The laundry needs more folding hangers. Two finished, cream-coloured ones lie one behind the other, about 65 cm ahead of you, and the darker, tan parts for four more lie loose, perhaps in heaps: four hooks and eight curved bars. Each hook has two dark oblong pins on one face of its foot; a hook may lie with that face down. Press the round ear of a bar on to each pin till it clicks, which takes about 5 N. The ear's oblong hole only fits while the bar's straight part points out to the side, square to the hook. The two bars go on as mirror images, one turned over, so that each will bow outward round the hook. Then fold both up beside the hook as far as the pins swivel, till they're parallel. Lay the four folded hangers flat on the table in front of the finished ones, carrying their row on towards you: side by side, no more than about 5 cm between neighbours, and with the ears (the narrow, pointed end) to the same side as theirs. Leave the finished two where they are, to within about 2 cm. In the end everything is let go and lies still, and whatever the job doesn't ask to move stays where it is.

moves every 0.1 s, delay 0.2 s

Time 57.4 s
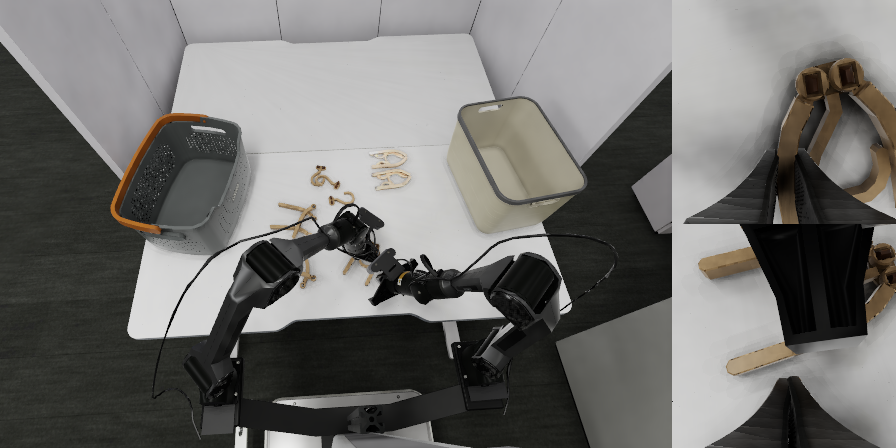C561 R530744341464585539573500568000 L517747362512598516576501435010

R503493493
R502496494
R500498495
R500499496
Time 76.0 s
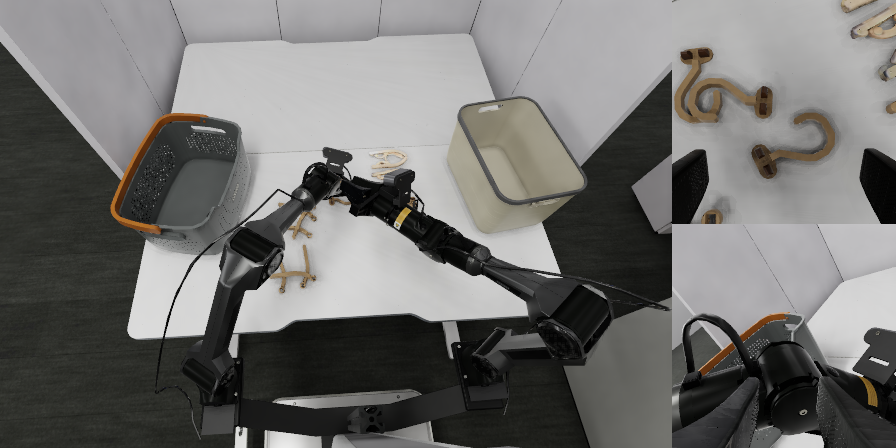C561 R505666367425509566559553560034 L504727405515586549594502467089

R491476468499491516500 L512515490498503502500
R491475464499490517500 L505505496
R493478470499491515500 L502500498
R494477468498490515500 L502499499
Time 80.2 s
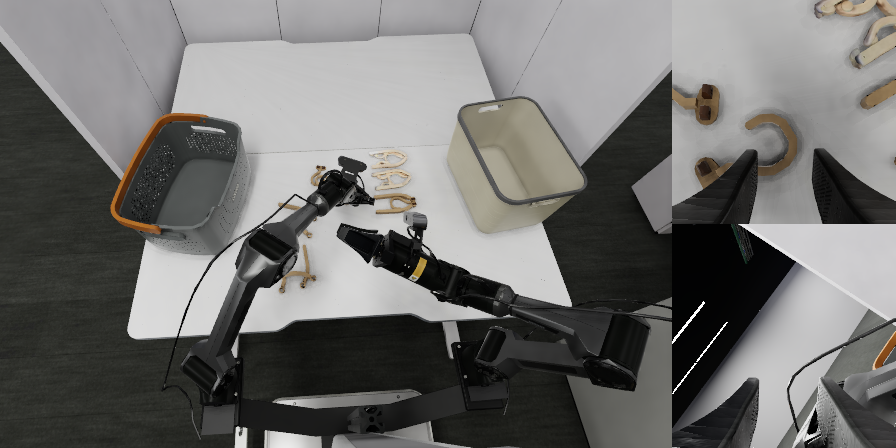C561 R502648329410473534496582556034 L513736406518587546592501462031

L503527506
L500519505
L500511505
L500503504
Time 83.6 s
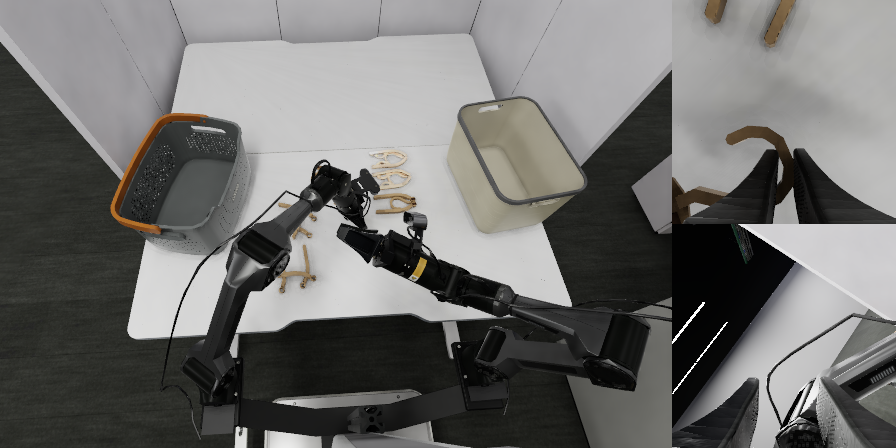C561 R502647329410473534496582556034 L515729382527596512543499410010

L506495464498526497491
L507497464498526496491
L507498463498526495491
L506499463498526494491
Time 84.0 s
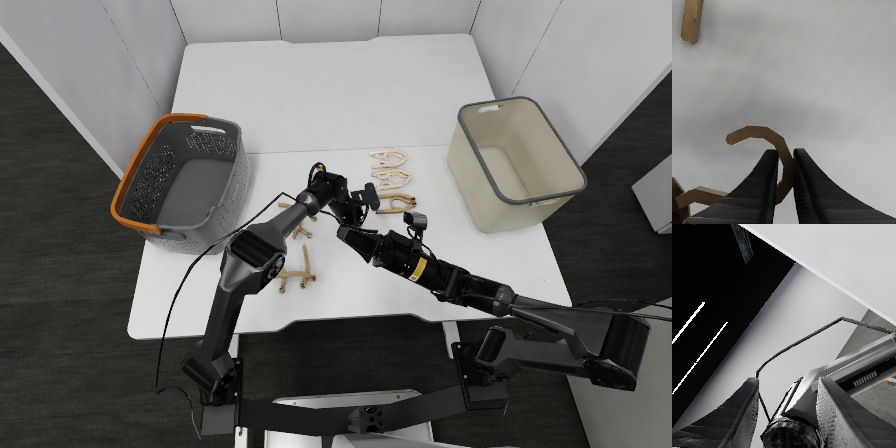C561 R502647329410473534496582556034 L515730372530595501517495402010

L506500463499526493491
L507502464500526491491
L507503464500526490491
L508507465501525489491
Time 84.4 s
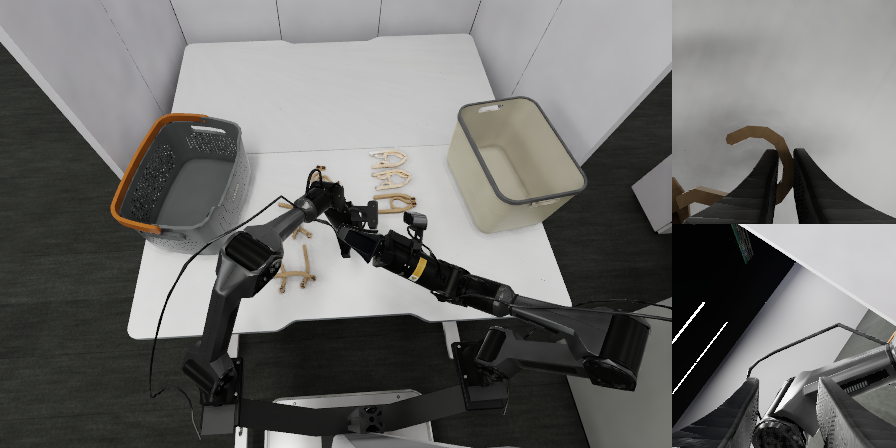C561 R502647329410473534496582556034 L515732360534593488489492401010

L508509466501524489491
L508505476501516491491
L507508484502511493491
L507510489501508495491
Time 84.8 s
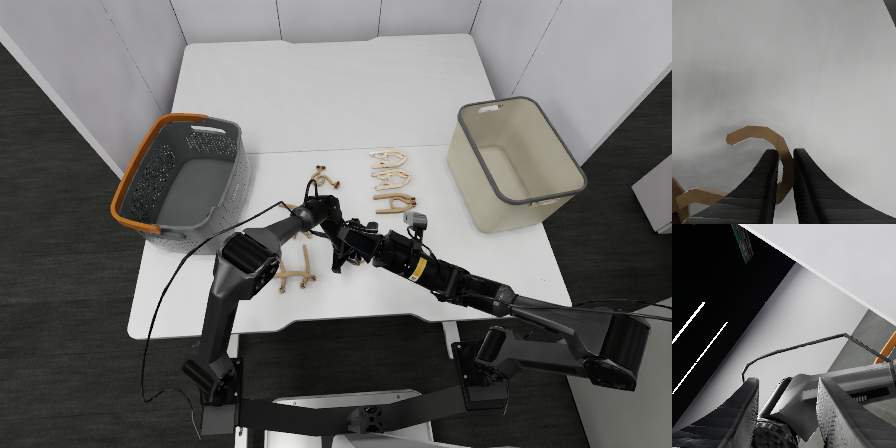C561 R502647329410473534496582556034 L516737349538590478462493408010

L506512491501507495491
L506512491501506496491
L505513492500504498491
L505512495
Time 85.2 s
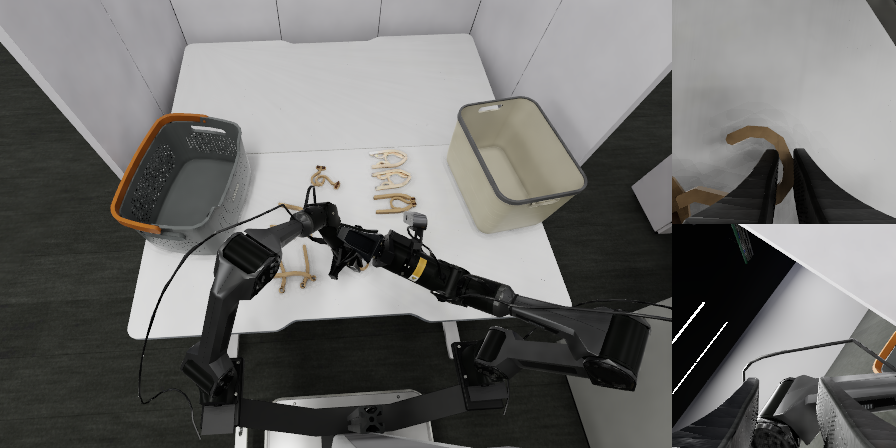C561 R502647329410473534496582556034 L516740346541588476454497411010

L505511496
L505510496
L504510496
L504510496
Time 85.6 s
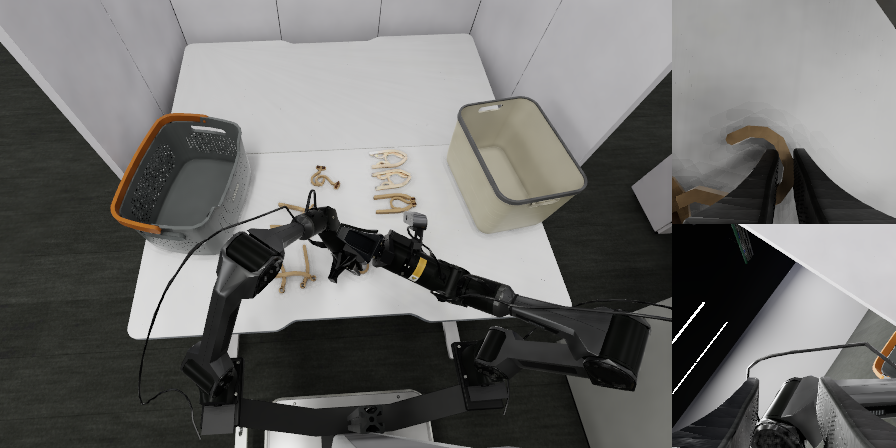C561 R502647329410473534496582556034 L516744346541588476452498412010

L504507496
L505504496
L505501496
L504501496
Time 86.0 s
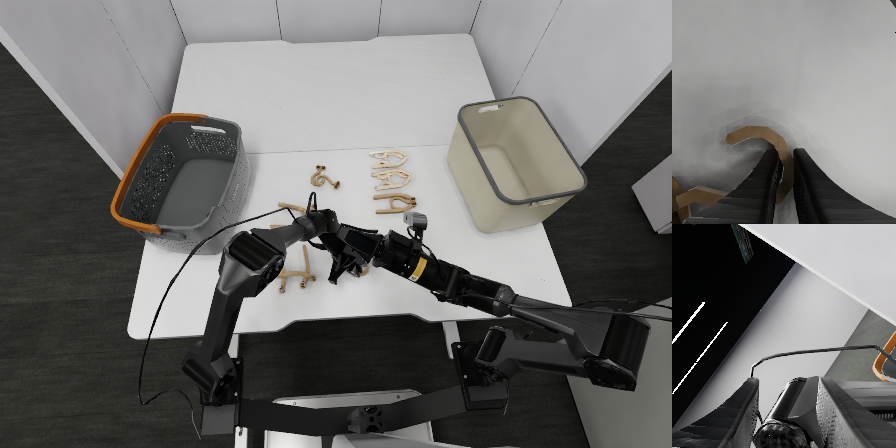C561 R502647329410473534496582556034 L516746346541588476452498412010

L504501496
L504501496
L504501497
L503500498
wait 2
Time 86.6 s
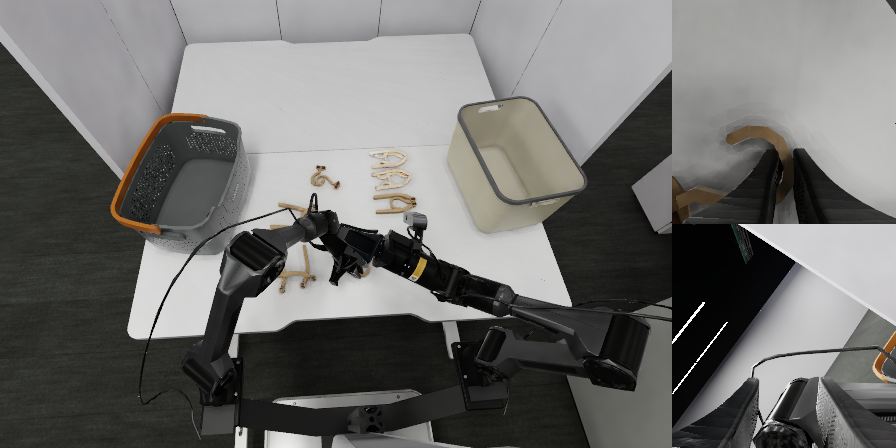C561 R502647329410473534496582556034 L517747345541587475452497412010

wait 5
L500500500500500500519
L499500499500500500519
L499500499500500500514
L499500500
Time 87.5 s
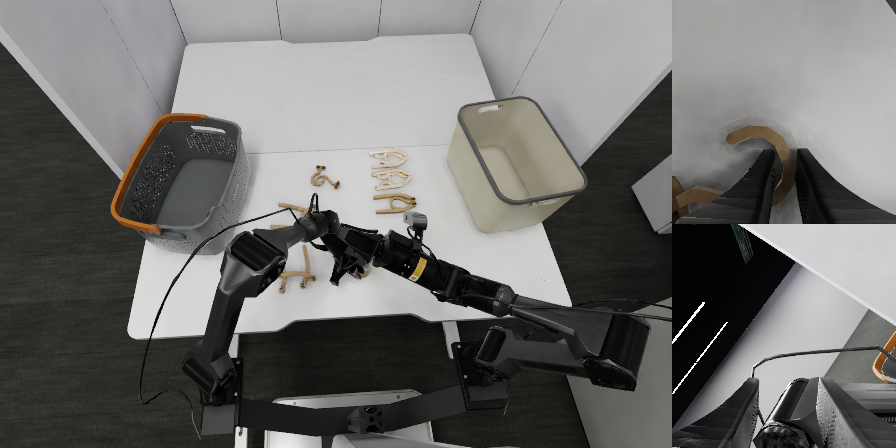C561 R502647329410473534496582556034 L517747345542587475452498412020

hold
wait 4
L499485500
L499470500
L493461505500492503540
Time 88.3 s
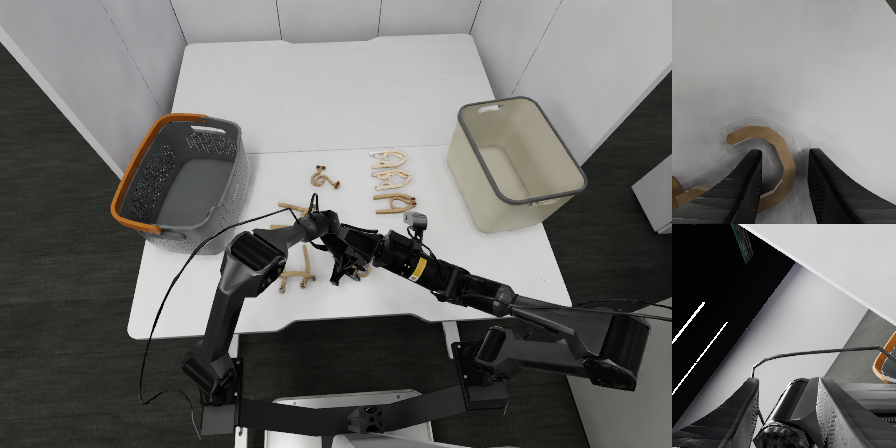C561 R502647329410473534496582556034 L517747345542587475452498412028

L488459513501486506540
L483469519502480508540
L479478521502478509528
L477484522502476509516
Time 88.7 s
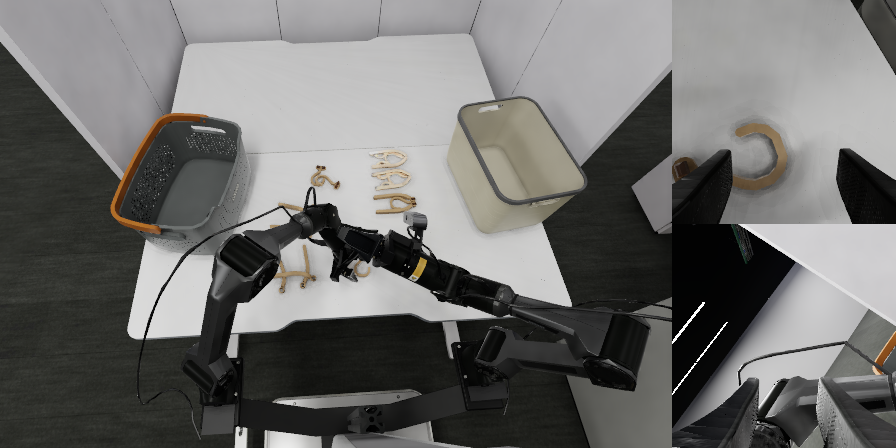C561 R502647329410473534496582556034 L516737345541588477459495409068

L476488523502475509505
L476489524503475508500
L477489524504474507500
L477489525505474506500
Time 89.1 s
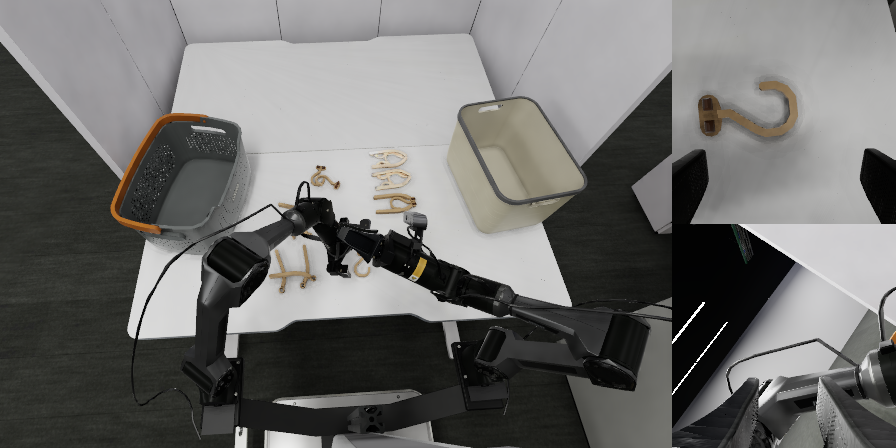C561 R502647329410473534496582556034 L510732350536592486483491402089

L477490525505474505500
L476490525506474505500
L476491525506474504500
L476491525506474503500
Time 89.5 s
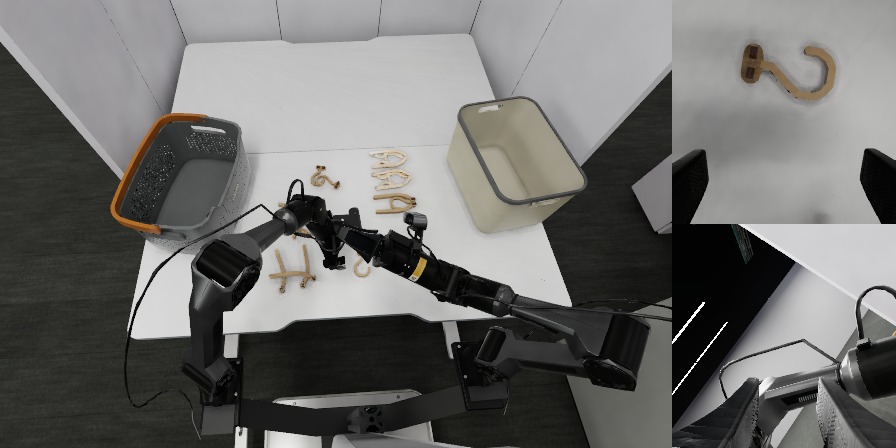C561 R502647329410473534496582556034 L503730355531595497511493401089

L476491525507474502500
L476492526507474501500
L476492526507474500500
L476493526508474499500
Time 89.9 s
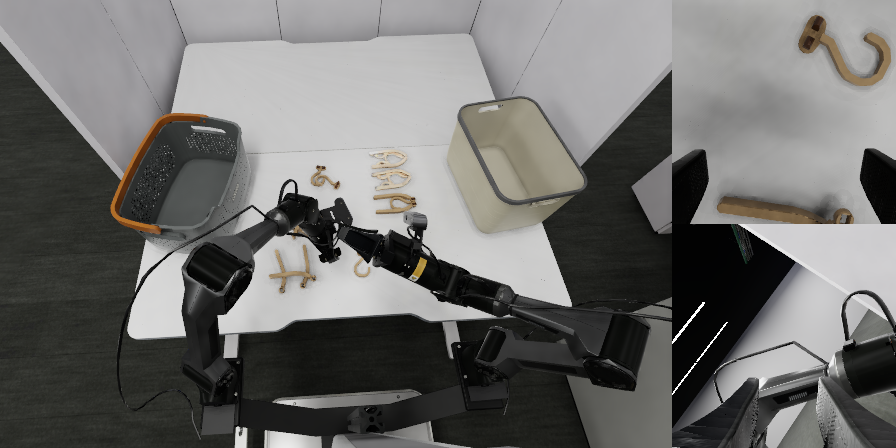C561 R502647329410473534496582556034 L496728361525596508538497408089

L476493526508474498500
L476494526508475497500
L476494526509475497500
L476495526509475496500
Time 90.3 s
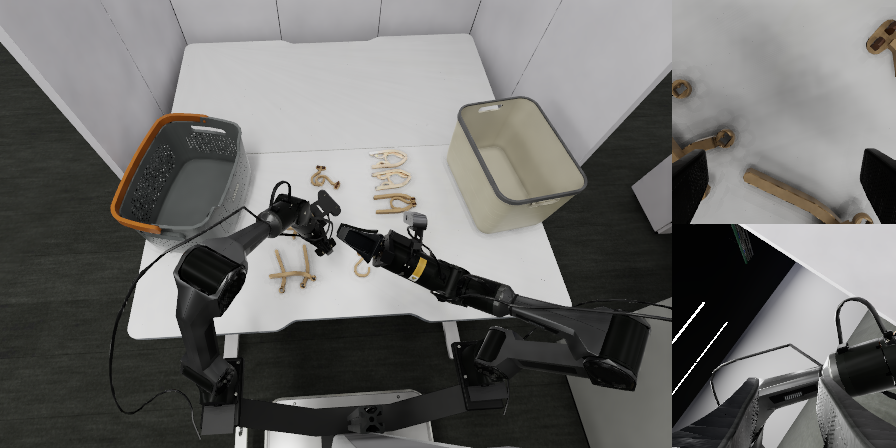C561 R502647329410473534496582556034 L488728366521596519563502422089

L476495526509475495500
L477496526509477494500
L479496524509480494500
L483495521509483495500
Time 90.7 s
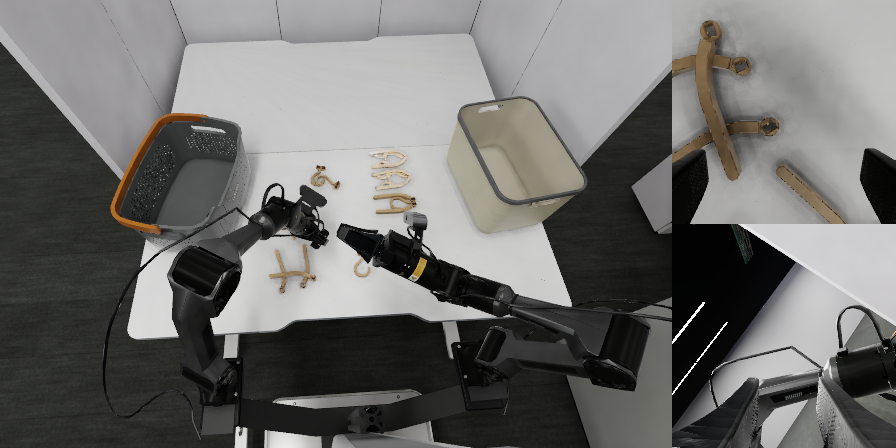C561 R502647329410473534496582556034 L481729372517594529582503442089

L487496517508487495500
L490496515507490496500
L491496514506492496500
L491496514506492496500
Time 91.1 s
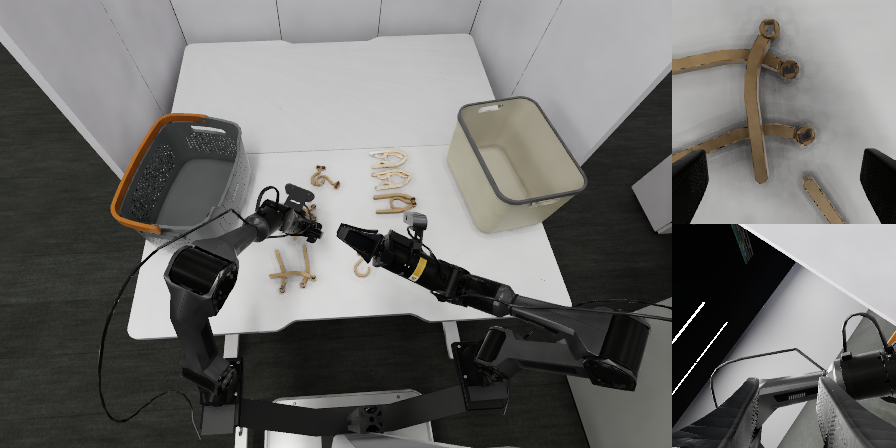C561 R502647329410473534496582556034 L476730376515592537591502458089

L492497513506493497500
L492498513506493497500
L493497511505494498500
L495497509504497498500
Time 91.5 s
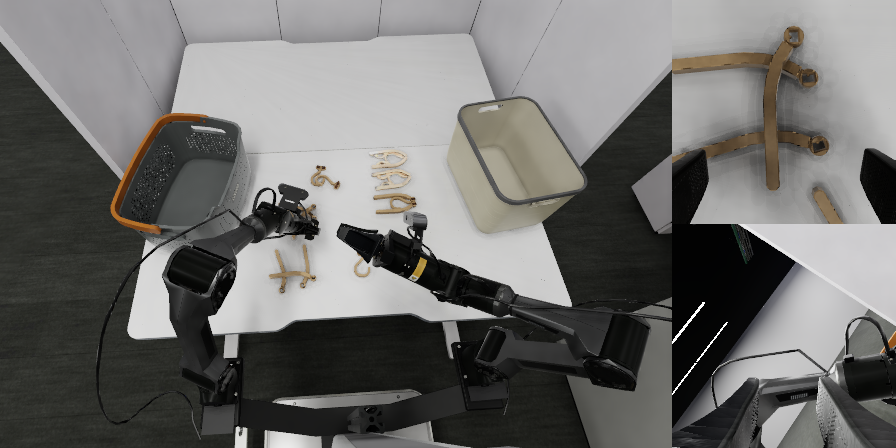C561 R502647329410473534496582556034 L473731378515590542594500467089

L497497508503499499500
L498497507503499499500
L499497506503499500500
L499496506
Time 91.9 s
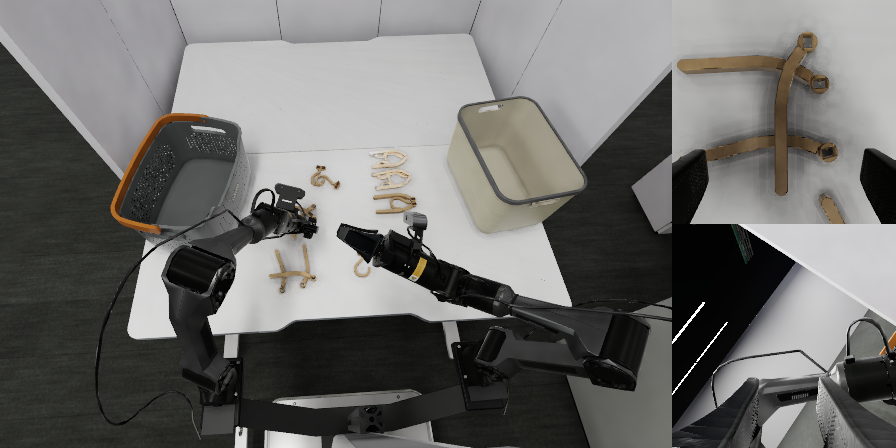C561 R502647329410473534496582556034 L472731379514589543595500470089

L499497505
L500498504
L500498503
L500499502
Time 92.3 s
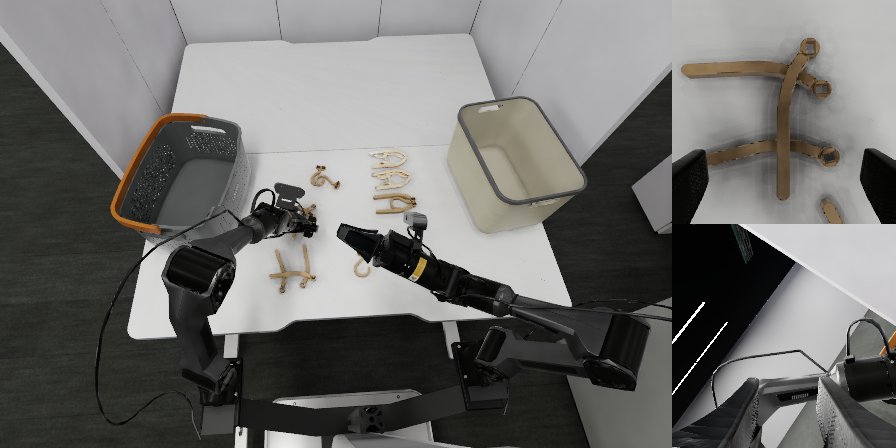C561 R502647329410473534496582556034 L472731380514588545596500470089

hold
hold
L502503505502500502460
L503507509504500504460
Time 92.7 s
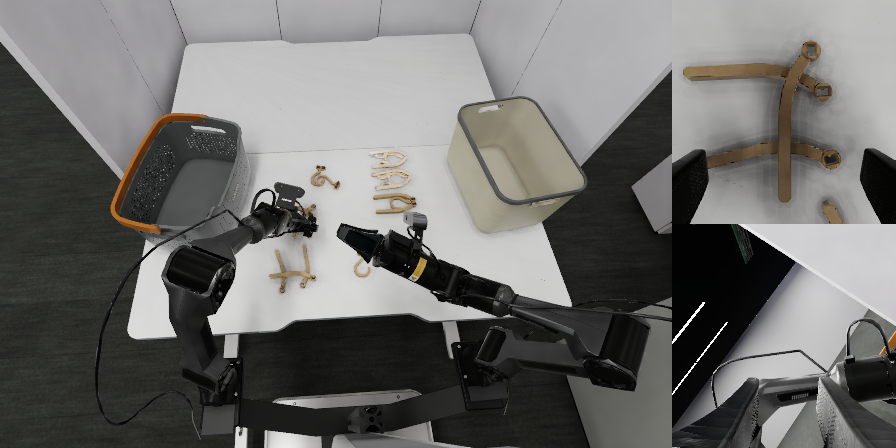C561 R502647329410473534496582556034 L472731380514588545596500470089

L505513512505501506460
L508516513505501506472
L508521511504501504485
L507524509502501502500
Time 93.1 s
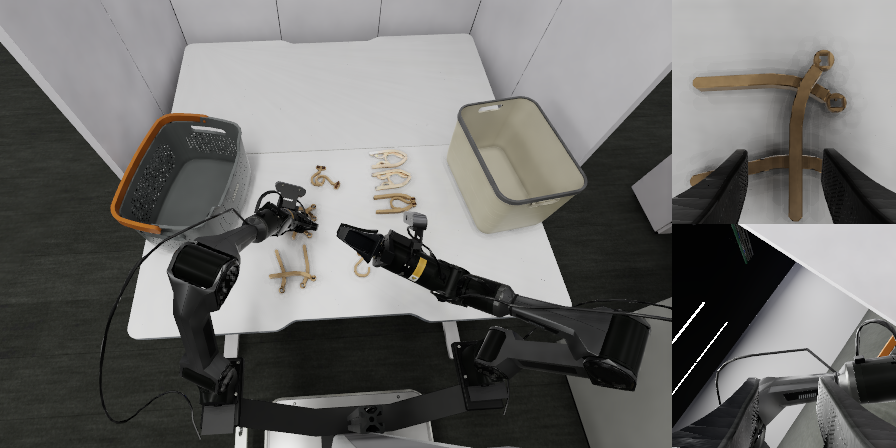C561 R502647329410473534496582556034 L471733383509587549596506471038

L505522506
L505519505
L504513503
L503509502
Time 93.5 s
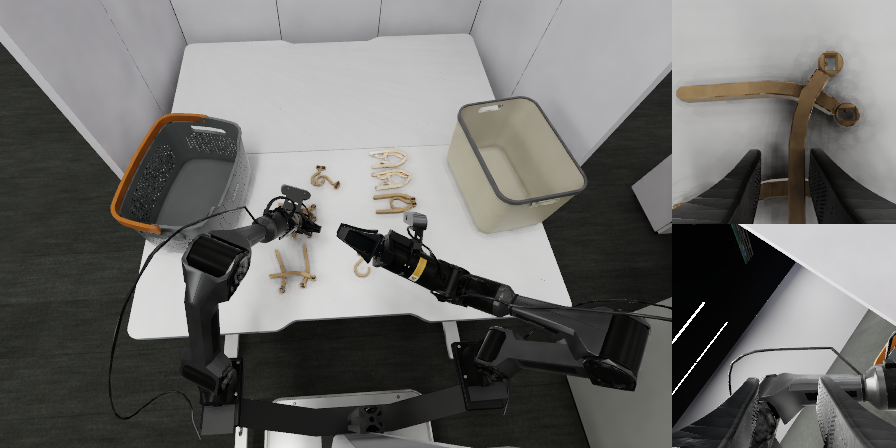C561 R502647329410473534496582556034 L472740386507586551595509471029

L502505501
L502502500
hold
hold
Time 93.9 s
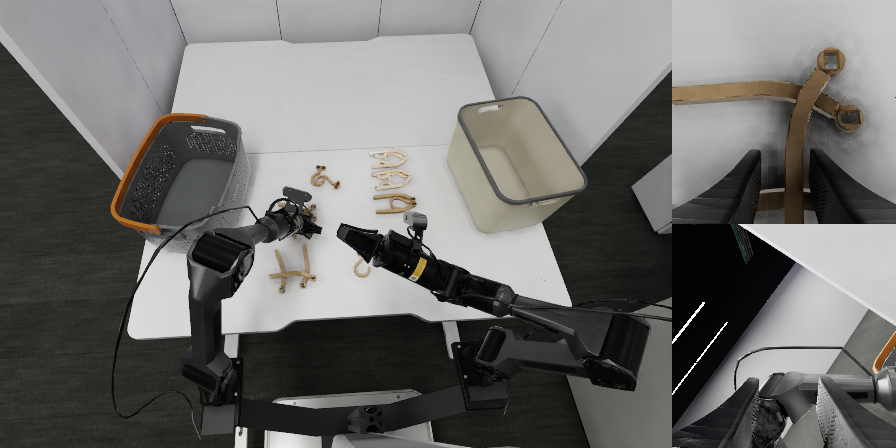C561 R502647329410473534496582556034 L473743387507586551595509471029

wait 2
L501501499500500500471
L501501499500500500471
L501501499500500500486
L501501499500501501491
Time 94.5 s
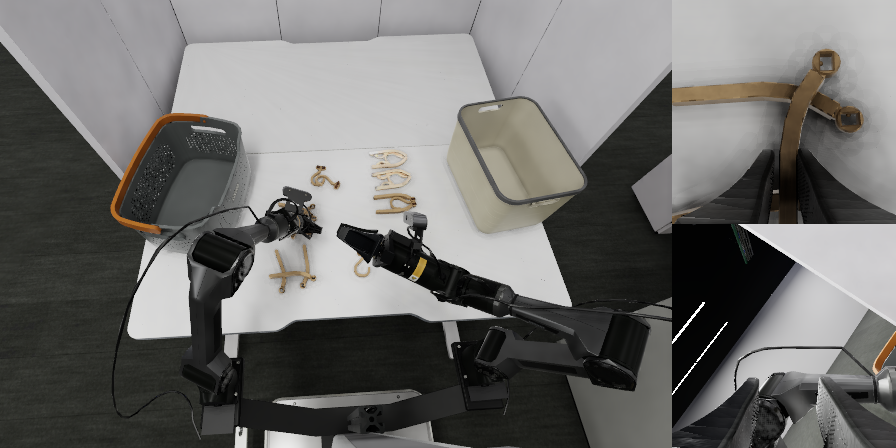C561 R502647329410473534496582556034 L473743387507586551595509471012

L501501499500501500491
L501501499500500500491
hold
hold
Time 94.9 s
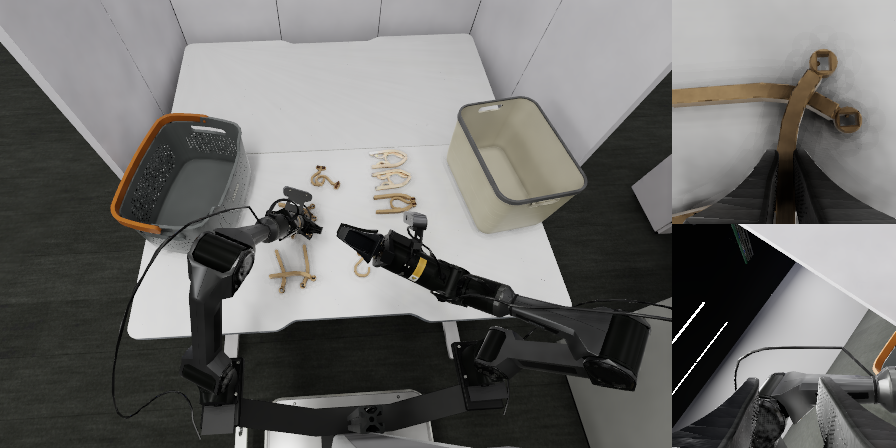C561 R502647329410473534496582556034 L473743387507586551595510471010

L499486499
L499471499
L500459494499499498491
L502450491499496495491
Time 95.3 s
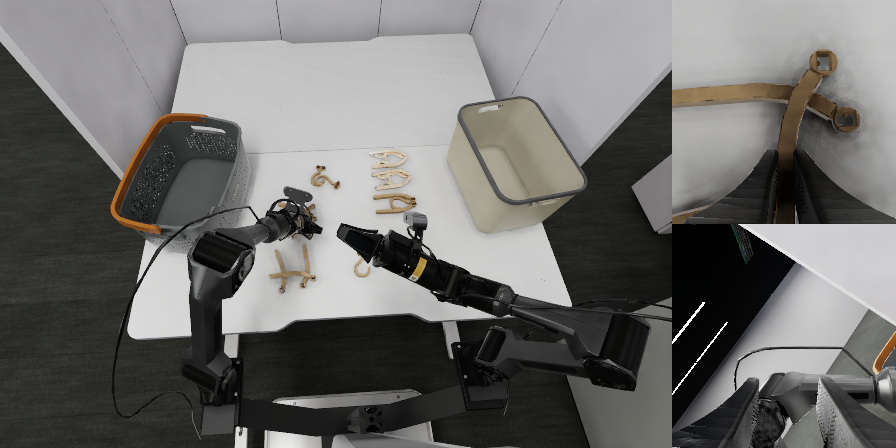C561 R502647329410473534496582556034 L473742387507586551595510470010

L503454490499495494491
L504458483497494492491
L505460477496493489491
L507459472495493487491
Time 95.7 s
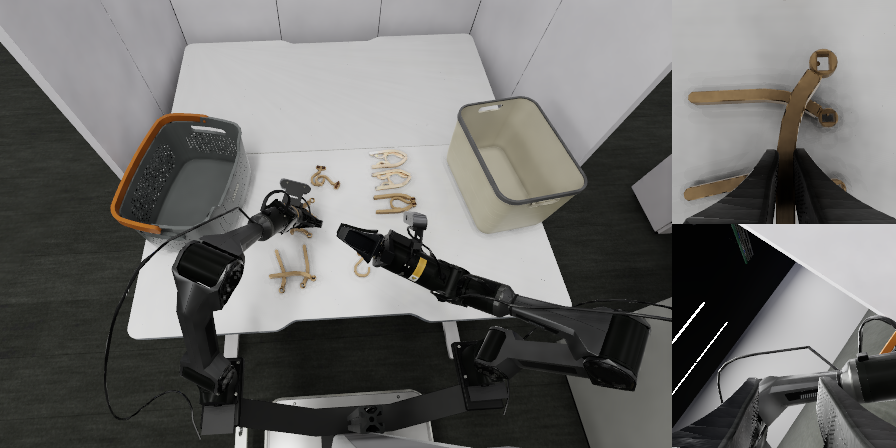C561 R502647329410473534496582556034 L474730384509586550596505473010

L505472478496495490491
L505473477496495489491
L505471474495496488491
L507465470495495485491
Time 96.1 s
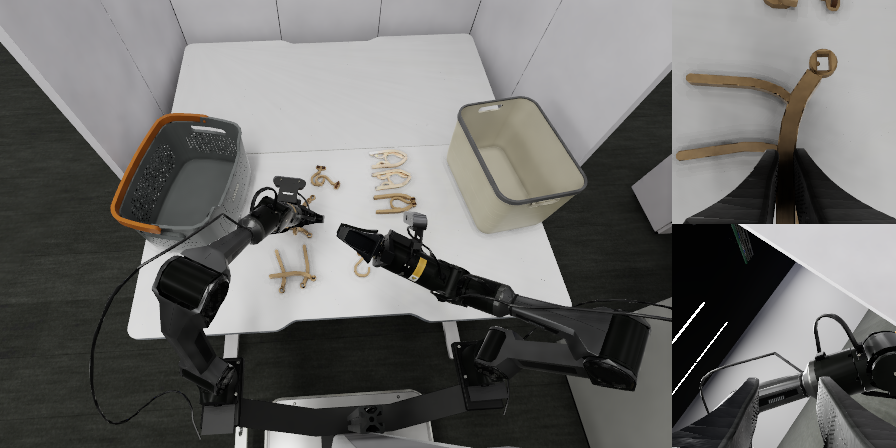C561 R502647329410473534496582556034 L476719378516587548598493481010

L508462469495496484491
L508463468495497483491
L508465469496498483491
L508465470496498483491
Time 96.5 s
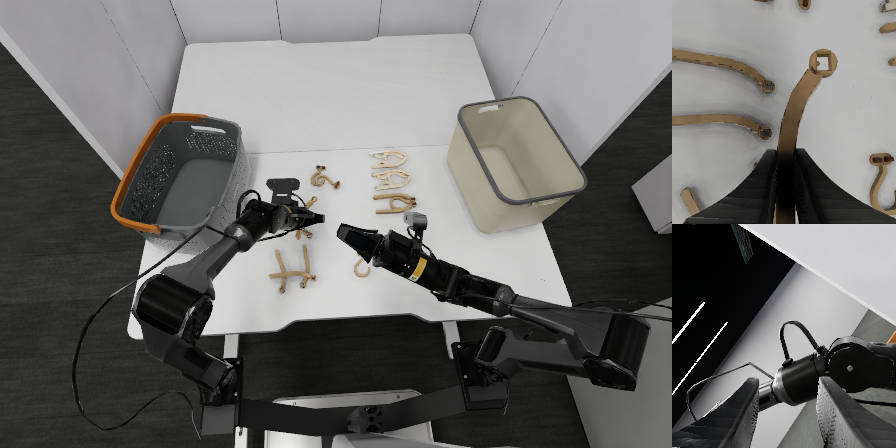C561 R502647329410473534496582556034 L479709369527585545596477486010

L508463470497498482491
L507465472497499483491
L507464472498500482491
L508464471498501481491
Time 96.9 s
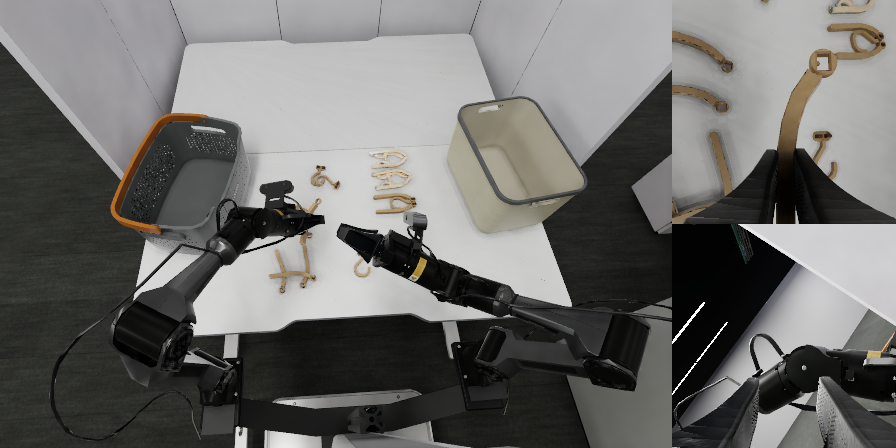C561 R502647329410473534496582556034 L483698360541580543591459489010

L508466473499501483491
L508465473500502482491
L508463472501503481491
L507467475501503483491
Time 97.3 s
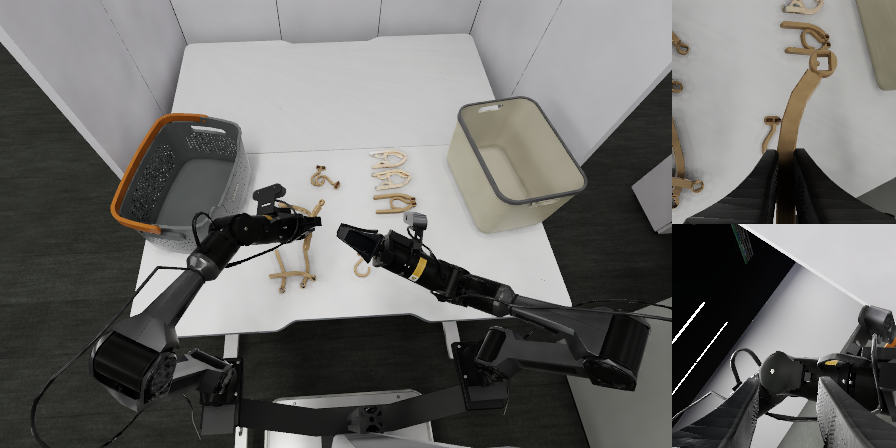C561 R502647329410473534496582556034 L486688352556572542581443489010

L508465474502503482491
L508463472502503481491
L507467475502503483491
L507465474503504482491
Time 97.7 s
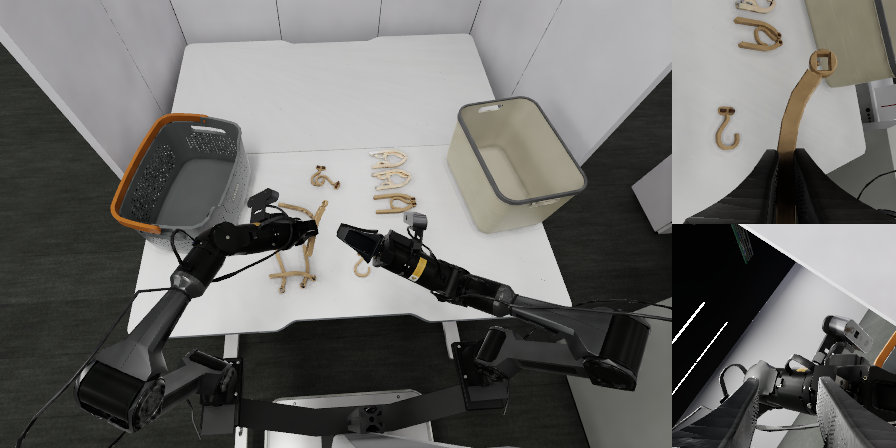C561 R502647329410473534496582556034 L488678345569559542569429487010

L507464473504504481491
L506468476504504483491
L506467476505504483491
L505468477506504483491
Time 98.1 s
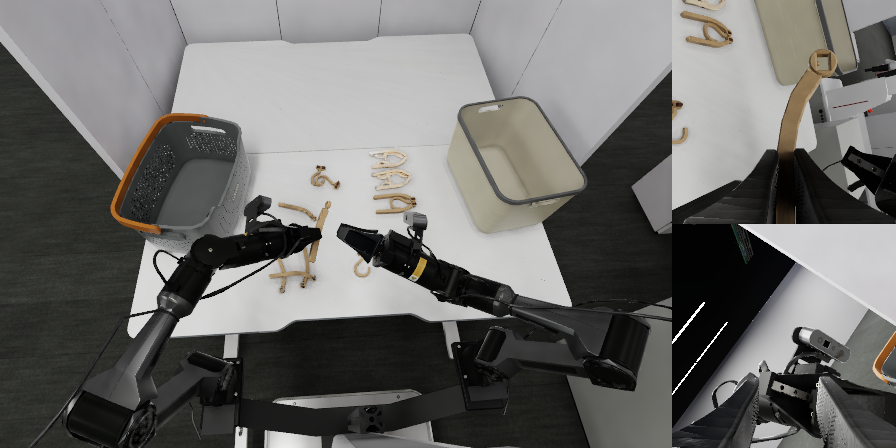C561 R502647329410473534496582556034 L491668337580544541554418483010

L504468477506504484491
L503475483504503488491
L502479485504503490491
L502482486504503491491
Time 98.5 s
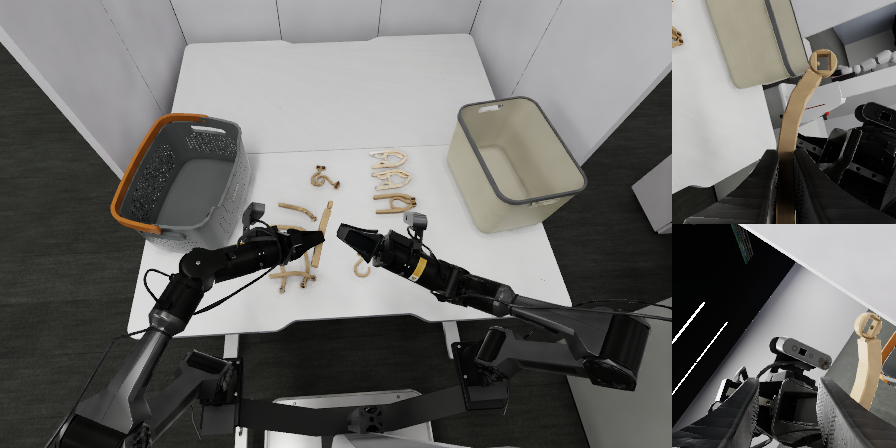C561 R502647329410473534496582556034 L493659332587528541540411477010

L502482486504503491491
L502483487504502492491
L501484488503502493491
L501486489503502493491
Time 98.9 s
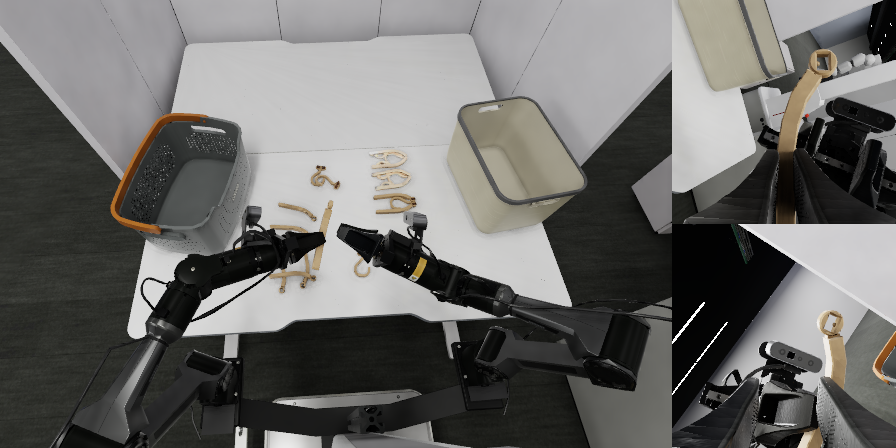C561 R502647329410473534496582556034 L493655329589520541532409474010

L501486490503502494491
L501486490503502494491
L501487490503502494491
L501490492503502496491
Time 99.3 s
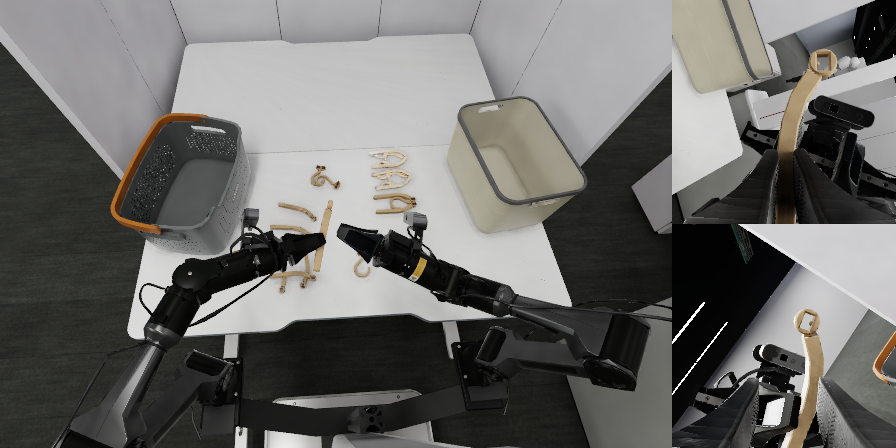C561 R502647329410473534496582556034 L494653327590514540527408472010

L500493493503501497491
L500494494502501498491
L500494495502501498491
L500494495502501498491
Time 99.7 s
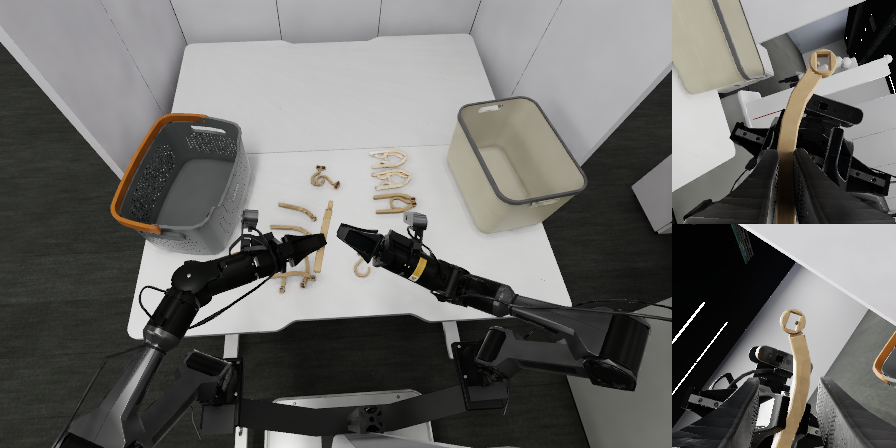C561 R502647329410473534496582556034 L494651326591512540525408471010

L500495496
L500497497
hold
hold
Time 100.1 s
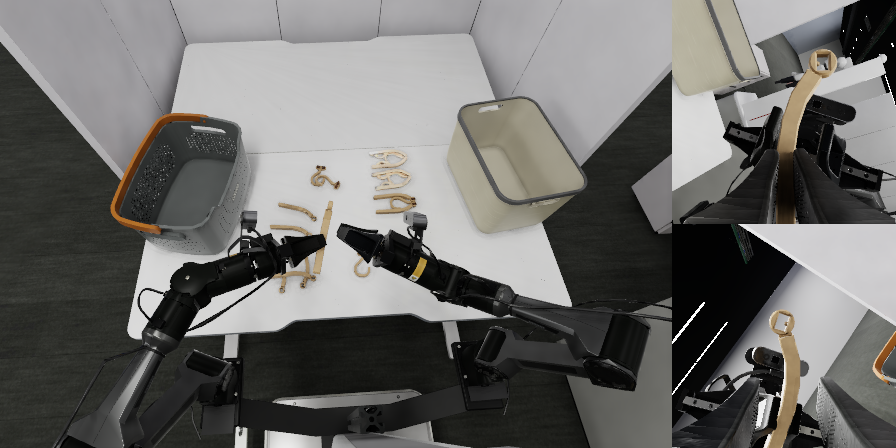C561 R502647329410473534496582556034 L494650325591510540523408469010

hold
R495499503501496501500
R491498505503494503500
R489497505503492504500
R492498502503494503500
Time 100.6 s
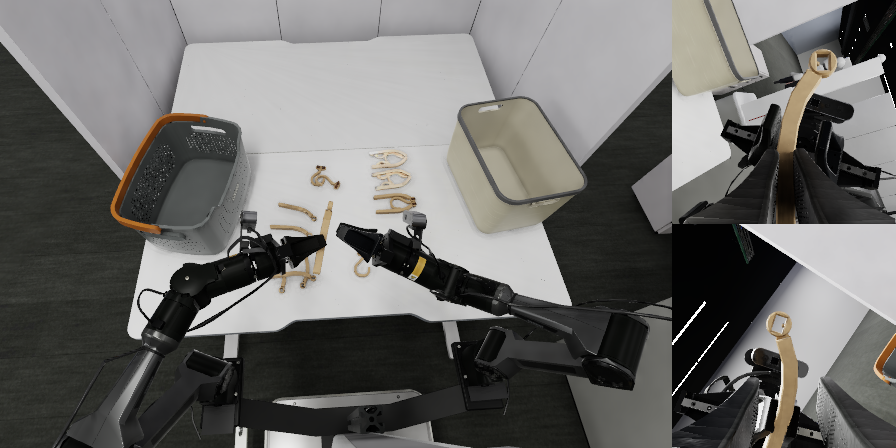C561 R501647330410472533495582557034 L494650325591510540523408469010

R493497500502496501500
R493497500
R492497501
R491498502
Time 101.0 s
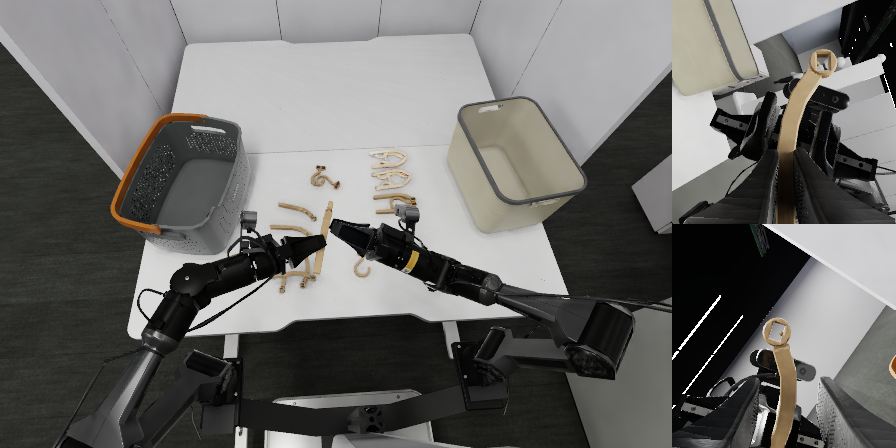C561 R498646331409468528489581558034 L494650325591510540523408469010

R492500502
R492501501
R494502500
R496502500
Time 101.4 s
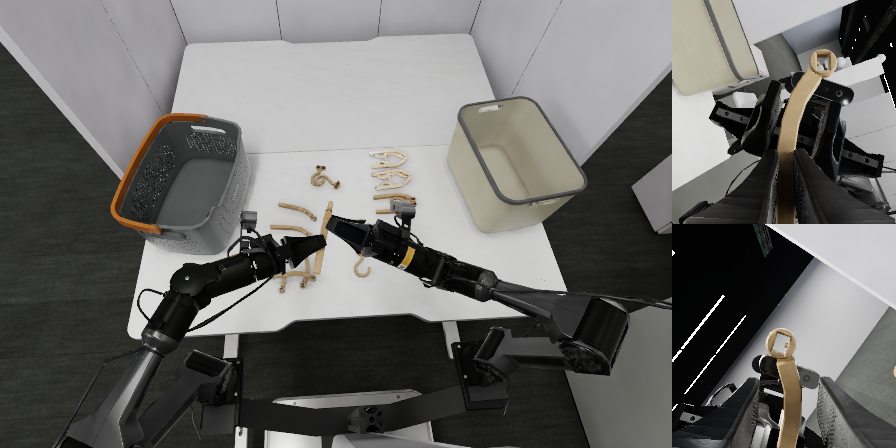C561 R496645332409467527488580559034 L494650325591510540523408469010

R498503501
R498503501
R498503501
R499503501
R499502501500500499467
R499501500500500500467
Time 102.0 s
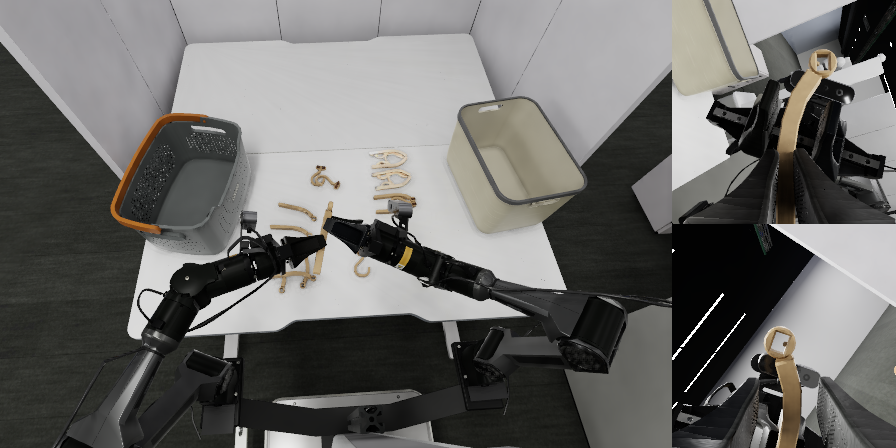C561 R495645332409468526489580559034 L494650325591510540523408469010

R500501500500500500482
R500500500499500500491
R500501500499500500491
R500501500499500500491
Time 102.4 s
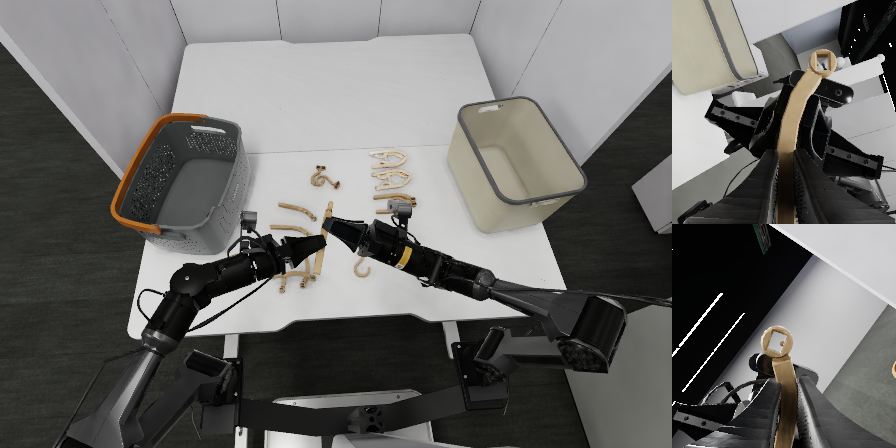C561 R495645332409468527489580559011 L494650325591509540523408469010

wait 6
L500500501500500500523
L500500501500500500523
L500500500500500500517
hold
hold
hold
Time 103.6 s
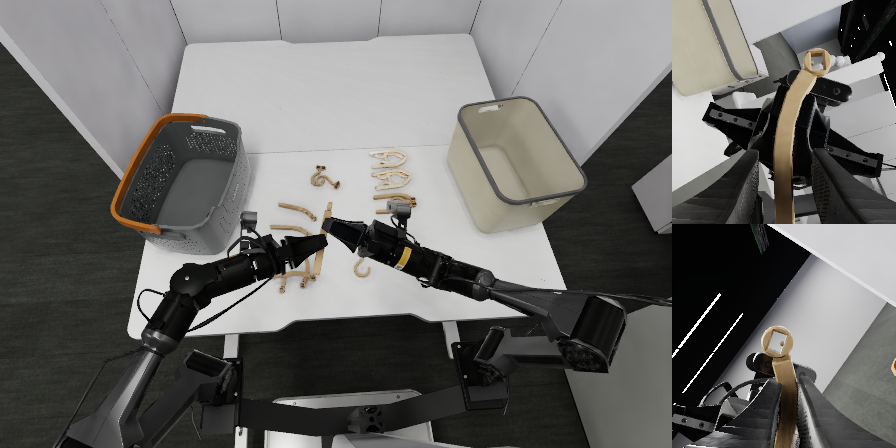C561 R495646332409469527489581558011 L494650325591509539523408468031

hold
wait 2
R508505502501503495491 L485500497500495501500
R516511505501507490491 L471501492501490502500
R515509504501507491491 L475502492501491502500
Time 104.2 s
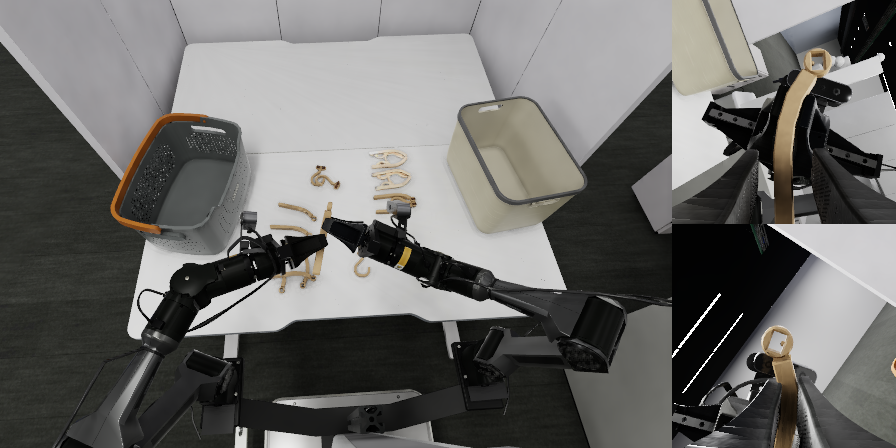C561 R495646332409469527490581558011 L494650324591509540523408469032

R509511514505509489491 L483515499504495510540
R503513524509512487491 L488527506507498517540
R502516532511514484491 L489537512509500522540
R500518536511515482491 L491541514510502524524
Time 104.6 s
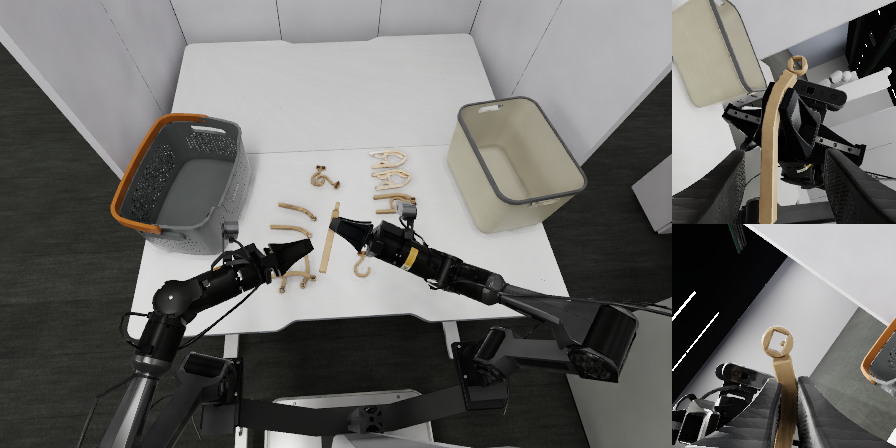C561 R498650335409478534503580559011 L486650322587512547529410468056

R501520538510515482491 L492542516509504524512
R502521538509514482491 L492543517509505524500
R504522537509513481491 L492543516509506524500
R505522536509512480491 L492543515509507524500
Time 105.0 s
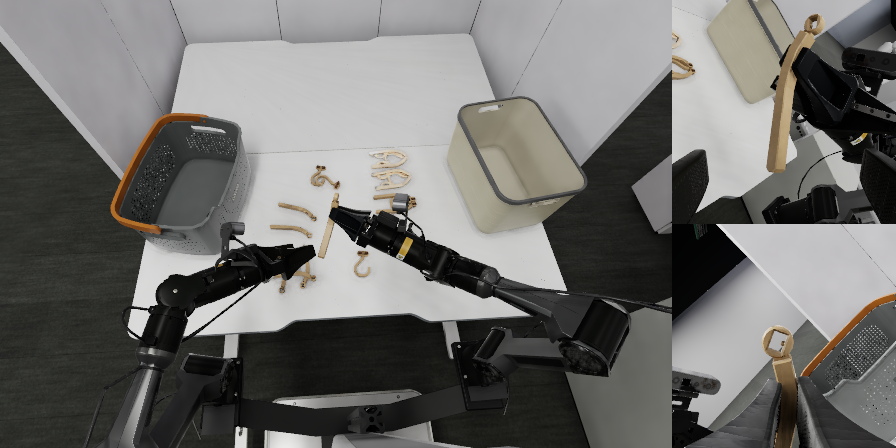C561 R498657345411490546527569567011 L484661326584528547549424458089

R507523535508511479491 L491543515509508524500
R508524534508511478491 L491542515509509524500
R509525532507509478491 L490542515508511523500
R509526531506508477491 L490541515508512522500
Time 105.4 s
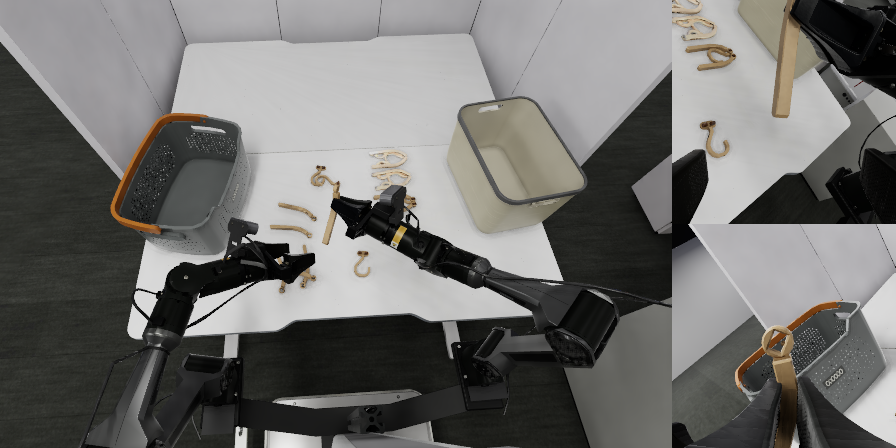C561 R500666356417505556549554568011 L482674329578545543562442447090

R510527529505507477491 L491540514508513522500
R511528528505506477491 L490539514509513521500
R513528526505505476491 L490537514509514521500
R514529525504504476491 L490537514508515520500
